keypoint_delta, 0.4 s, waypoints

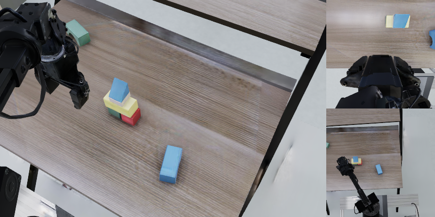R -161 445 313, 0 100 -1, 87 0 -49, 55. Camera 592, 0 85 53, 100 0 0

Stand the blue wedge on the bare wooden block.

done
